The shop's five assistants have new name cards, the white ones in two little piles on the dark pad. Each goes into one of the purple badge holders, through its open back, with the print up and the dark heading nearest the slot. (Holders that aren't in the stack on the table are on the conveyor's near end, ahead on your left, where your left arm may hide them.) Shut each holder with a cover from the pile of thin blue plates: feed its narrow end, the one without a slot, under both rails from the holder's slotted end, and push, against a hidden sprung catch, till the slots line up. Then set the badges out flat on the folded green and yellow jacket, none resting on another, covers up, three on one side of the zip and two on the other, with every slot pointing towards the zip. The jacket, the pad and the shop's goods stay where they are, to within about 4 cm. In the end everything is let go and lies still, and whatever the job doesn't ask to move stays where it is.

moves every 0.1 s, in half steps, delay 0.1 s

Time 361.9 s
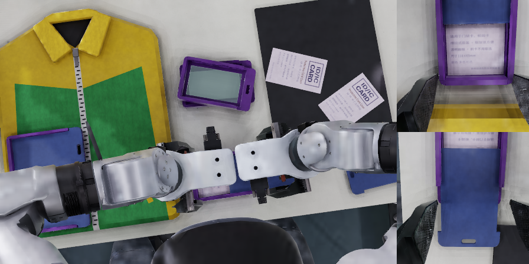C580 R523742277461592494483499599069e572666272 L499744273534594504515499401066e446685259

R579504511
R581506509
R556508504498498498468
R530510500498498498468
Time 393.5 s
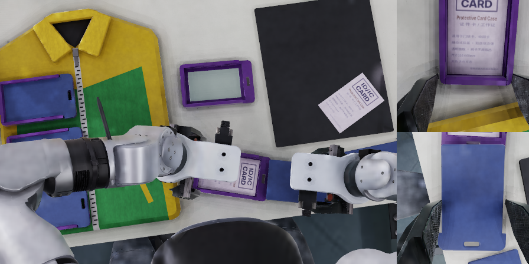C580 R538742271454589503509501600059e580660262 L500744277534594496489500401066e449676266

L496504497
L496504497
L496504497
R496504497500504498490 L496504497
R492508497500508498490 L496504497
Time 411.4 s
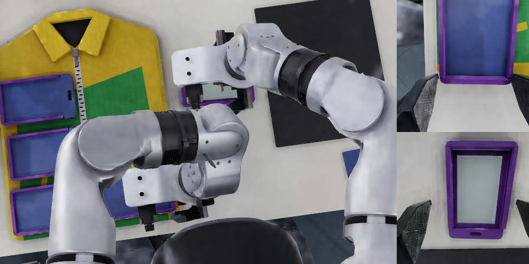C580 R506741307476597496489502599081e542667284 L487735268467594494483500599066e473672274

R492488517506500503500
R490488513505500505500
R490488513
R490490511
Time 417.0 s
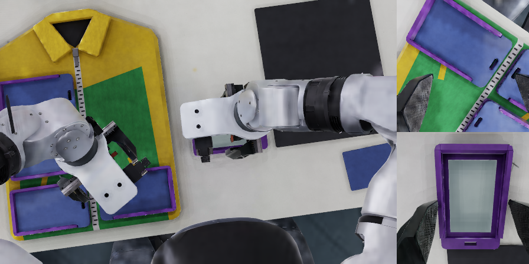C580 R509740288475597498487499599066e552665283 L468731271524594477430500428076e436655257

R500508413499494504490e518536490 L476498497498398500505
R496516459 L477500495498404500505e470500437
R491514495 L482500498498424500500e479502451
R490512501 L488496500500442500500
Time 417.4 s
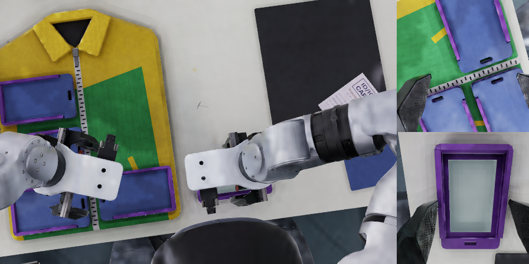C580 R510743273475597496485500599066e555670281 L463731270534594495486499401080e430654246

R494504503 L495494505502470500500
R494500501 L498498500500488500500
R496500499
R496500499
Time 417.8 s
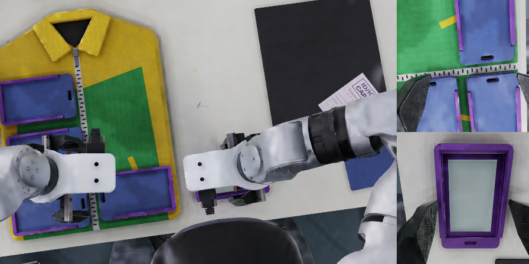C580 R510744274474597497485499599066e555671281 L461730270534594501505499400080e428654242

R496500499
R496498497
R496498497
R496500497
R496500497
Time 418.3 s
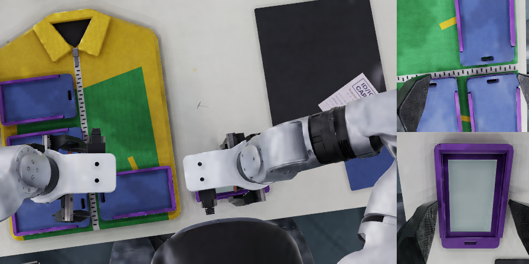C580 R510744274474597497484499599066e555671281 L462730270534594501505499400080e428654242

R496500497
R496498497500500502514
R496498497500500500514
R494498497500500502510
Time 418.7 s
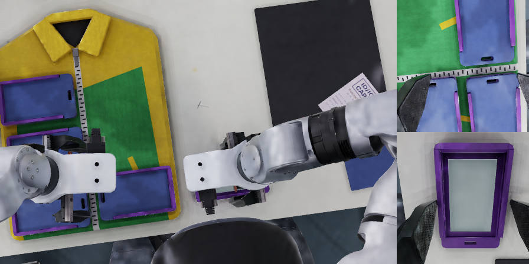C580 R510744274474597497485499599073e555671281 L462730270534594501505499400080e428654242

R496498497
R496498499
R496496501
R498498502
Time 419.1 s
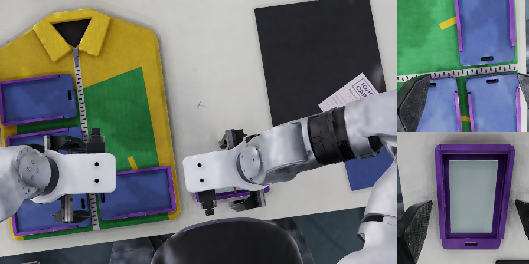C580 R510744274474597497484499599079e554671281 L462730270534594501505499400080e428654242

R498484500
R498470500
R523474511500494498500
R545488524501488496500
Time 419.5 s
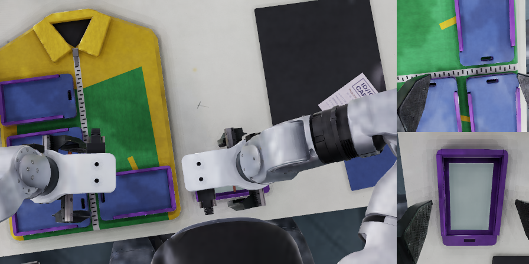C580 R510741274473596497484499599079e556669281 L462730270534594501505499400080e428654242

R577498545501476494500
R593500555501466494500
R608500564503462492495
R610502562501460490495
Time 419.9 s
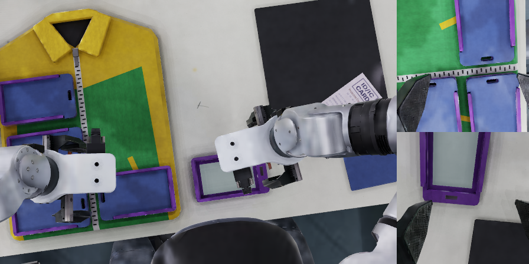C580 R523739283476597495473499596078e564662278 L462730270534594501505499400080e428654242

R612500562501460490495
R616500567503462490500e529502478
R612498564503464492500e520512485
R606498563503466492500
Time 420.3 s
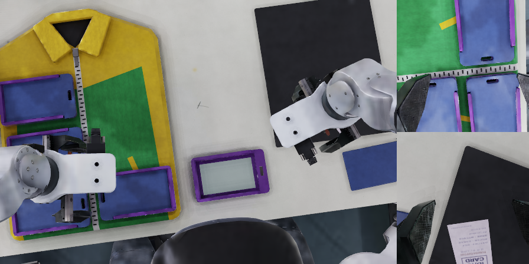C580 R542739293481598490452500588073e570660274 L462730270534594501505499400080e428654242

R581494556505474495500
R565494541505480495500
R539494524503490496500
R520496513
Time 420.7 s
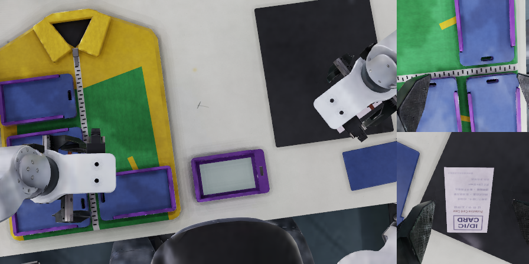C580 R555739301485598489439500579073e570663274 L462730270534594501505499400080e428654242

R511498506
R508500503
R508500503
R508500503
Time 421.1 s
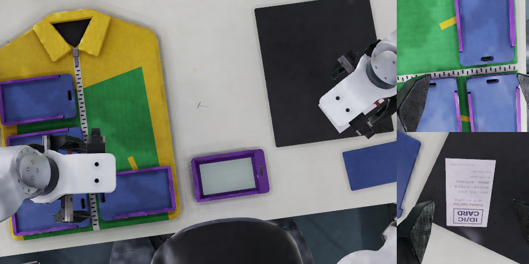C580 R556739302486598489438500578073e570664274 L462730270534594501505499400080e428654242

R508500503
R506500503
R504502501
hold
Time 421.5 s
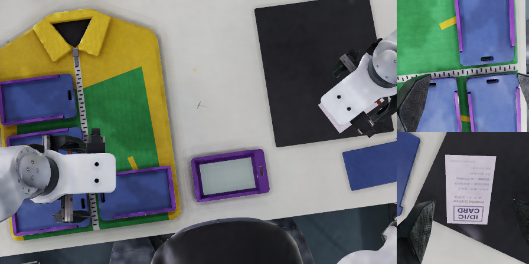C580 R556738302486599489438500579073e570664274 L462730270534594501505499400080e428654242

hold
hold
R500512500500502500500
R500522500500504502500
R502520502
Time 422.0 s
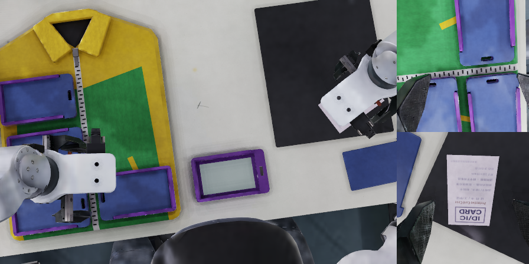C580 R557740302487598489438501579073e569664274 L462730270534594501505499400080e428654242

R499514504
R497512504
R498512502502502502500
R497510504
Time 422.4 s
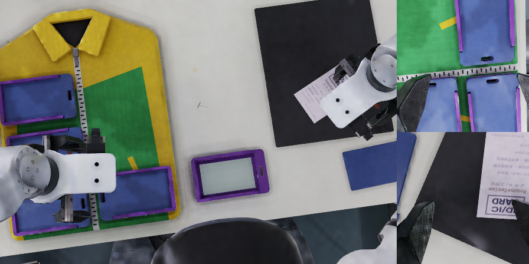C580 R557743302487598489439501580073e568667275 L462730270534594501505499400080e428654242

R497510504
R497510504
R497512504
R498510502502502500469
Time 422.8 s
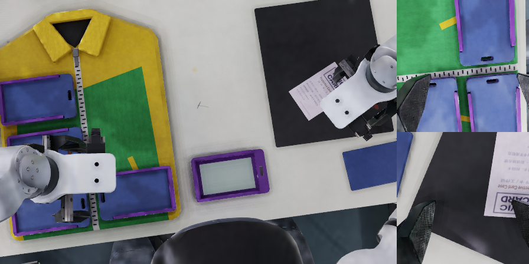C580 R557745302486598489439501579072e568669275 L462730270534594501505499400080e428654242

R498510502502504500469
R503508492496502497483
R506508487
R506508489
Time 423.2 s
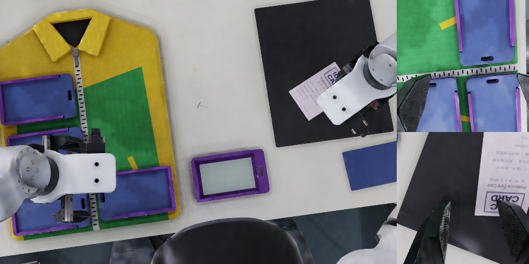C580 R556745304484598492440497580043e567669275 L462730270534594501505499400080e428654242

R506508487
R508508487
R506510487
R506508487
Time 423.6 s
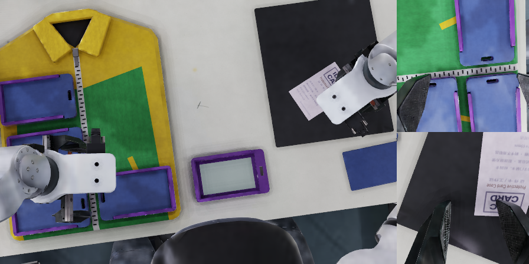C580 R556745304484598492440497580042e567669275 L462730270534594501505499400080e428654242

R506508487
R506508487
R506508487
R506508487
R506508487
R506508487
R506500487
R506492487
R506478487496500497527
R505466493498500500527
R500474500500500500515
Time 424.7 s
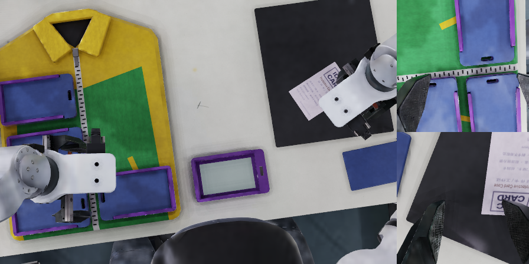C580 R557743302486598490440500580060e568667275 L462730270534594501505499400080e428654242

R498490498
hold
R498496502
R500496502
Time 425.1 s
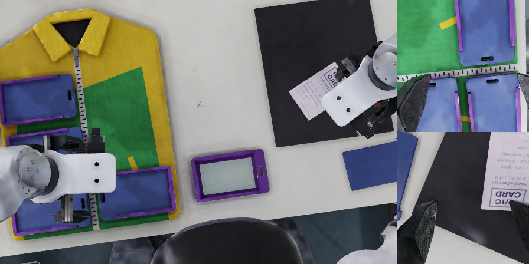C580 R557741302486598489440500580068e569665275 L462730270534594501505499400080e428654242

R500496502
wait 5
R455494518500506500500
R412488534500512500500
R427492530500510502500
R466496513500508502500
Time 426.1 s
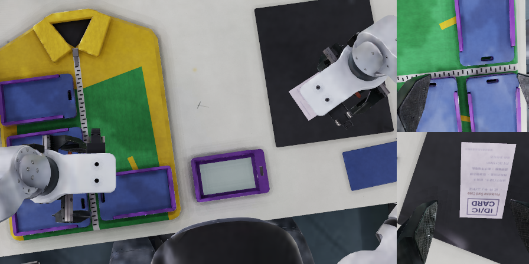C580 R548739305486598490443500582068e566665277 L462730270534594501505499400080e428654242

R495498505
hold
R496500501
R498500502
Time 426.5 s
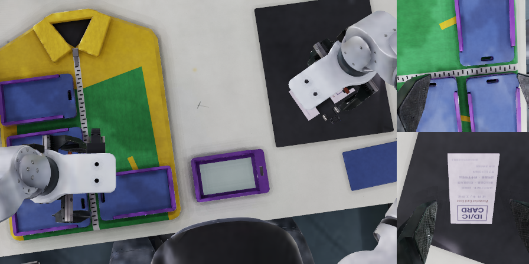C580 R546739306485598490445500583068e565665277 L462730270534594501505499400080e428654242

hold
hold
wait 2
R500512500
R498520500
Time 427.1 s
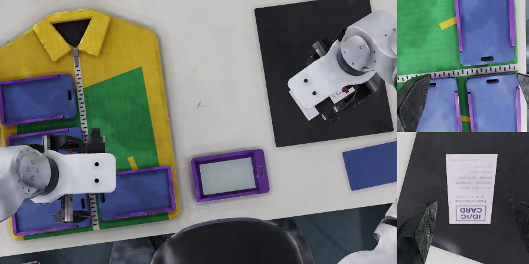C580 R546739306485598490445500583068e565665278 L462730270534594501505499400080e428654242

R499520504
R497516504
R499516504
R500514502
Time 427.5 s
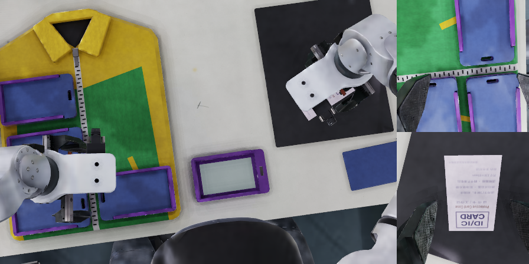C580 R546742306485598490445500584068e564668278 L462730270534594501505499400080e428654242

R499512504
R500510502
R500512502
R500512502
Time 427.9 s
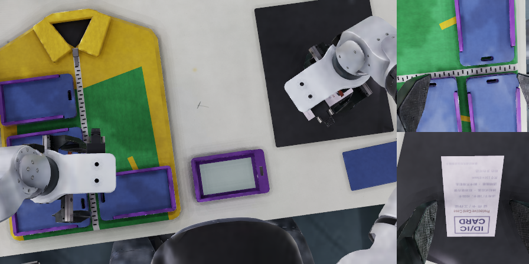C580 R546745306485598490445500584068e563669278 L462730270534594501505499400080e428654242

R500508502502498500473
R500508502502498500473
R500506498500498500484
R500504498500498500489
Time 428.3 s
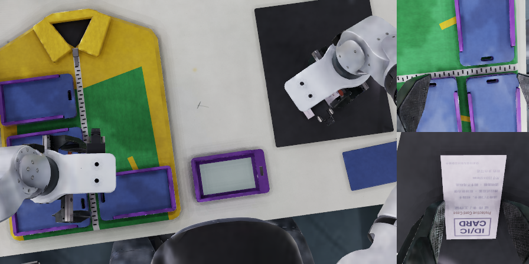C580 R545745307484598490445500584053e562670278 L462730270534594501505499400080e428654242

R500506498500498500489
R500506498500498500489
R500504498
R500506498
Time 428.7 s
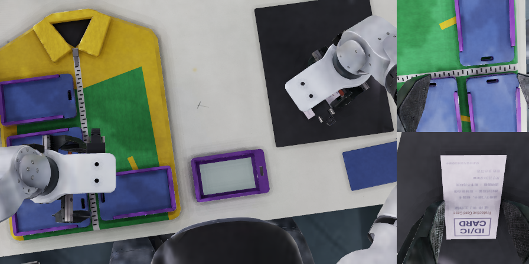C580 R545745307484598490445499583053e562670278 L462730270534594501505499400080e428654242

R500506498
R500506498
R500506498
R500506498
R500506498
R500506498
R500494498
R500482498
R491474489500502498490
R486472484500506498490
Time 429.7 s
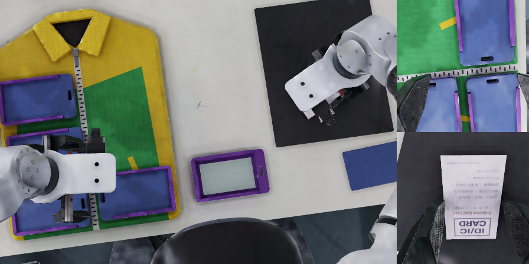C580 R545743307483598491445499583053e563668278 L462730270534594501505499400080e428654242

R452484453500516498490
R425494429500526500490
R422500420498526500490
R435500430498522498490
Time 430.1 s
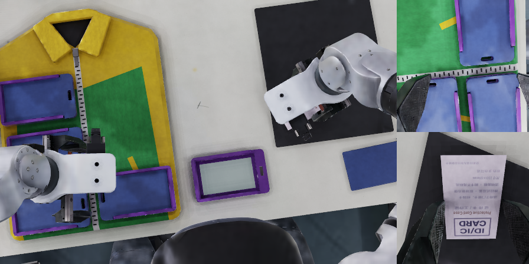C580 R536740299483598493454498589053e566663277 L462730270534594501505499400080e428654242

R441498443500522498490
R435498442500520500490
R423498429500526500490
R409498415500530498490
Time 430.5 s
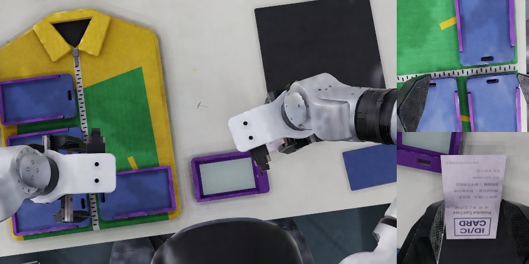C580 R525740289482598497467497595053e563664279 L462730270534594501505499400080e428654242

R415500413498528498490e446576511
R431502428498526498490e450584499
R462500466502516498490
R481500491504506501490
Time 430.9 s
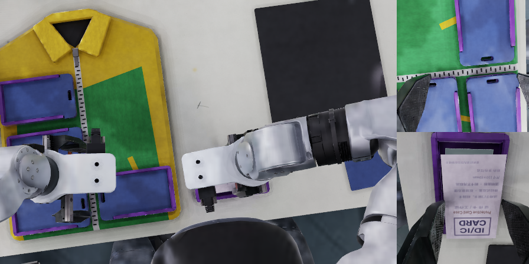C580 R511741274482598498483499599053e555675280 L462730270534594501505499400080e428654242

R497502504
R494502497
R494500497
R493500495
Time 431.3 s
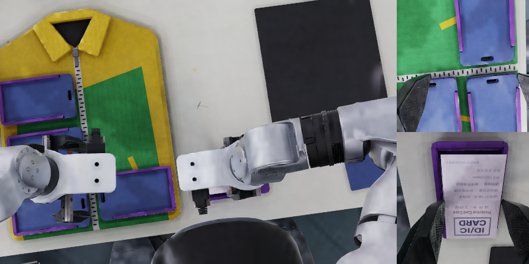C580 R510742275483599500486497599053e553677280 L462730270534594501505499400080e428654242

R493500495
R493500495
R494500497
R496500497
hold
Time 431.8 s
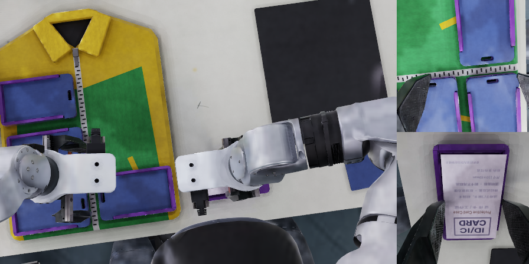C580 R510742274483598500485497599053e553677280 L462730270534594501505499400080e428654242

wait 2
R500502498
R503504496
R502504498
hold
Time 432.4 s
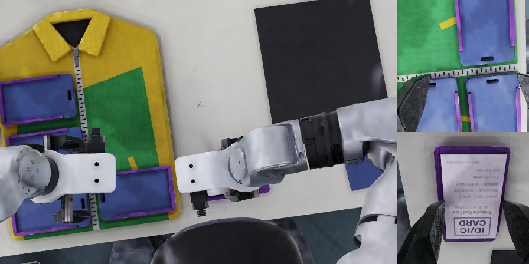C580 R509742274482598500485497599053e553678280 L462730270534594501505499400081e428654242

R502502500500500498516
R502500500500500498516
R504500501498500498511
R504500503
